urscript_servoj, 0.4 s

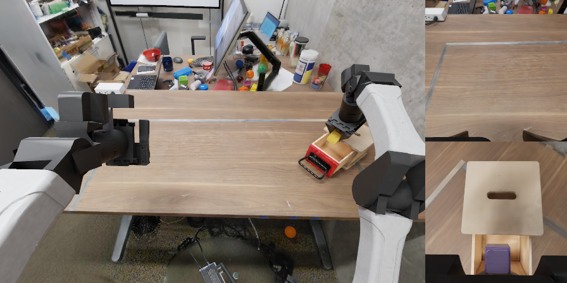R joints -10 138 146 -73 20 40, 506 -375 156, 33 -41 -85, -81 -58 -3, 28. L joints -1 71 73 -40 -1 0, 340 247 246, 78 0 -63, -1 -100 -1, 74. Camera 17 39 642, 69 1 -73, 1 -100 0
servoj([-0.1830, 2.4033, 2.5435, -1.2788, 0.3446, 0.6952]) # right
rq_move(158) # right
servoj([-0.0147, 1.2464, 1.2660, -0.7038, -0.0104, 0.0060]) # left
rq_move(1) # left

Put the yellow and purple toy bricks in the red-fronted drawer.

servoj([-0.1934, 2.4031, 2.5126, -1.2715, 0.3429, 0.7041]) # right
rq_move(255) # right
